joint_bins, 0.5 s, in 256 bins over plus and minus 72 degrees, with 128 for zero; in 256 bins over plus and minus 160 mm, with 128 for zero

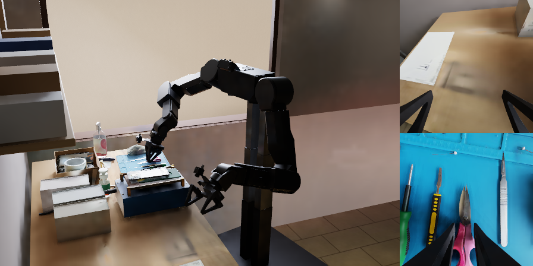R joints -29 61 69 -120 -79 -61 33, 442 -314 20, 40 -4 -92, -11 -99 0, 26. L joints 5 -18 7 105 9 -4 -52, 582 337 113, 85 11 -51, 3 -99 -17, 99. Torso joints 53. Base. Camera 1262 1416 853, -51 -79 -34, -84 54 0

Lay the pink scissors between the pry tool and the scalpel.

128 128 127 129 128 128 128 0 128 128 128 128 128 128 128 252 128 128 128 128
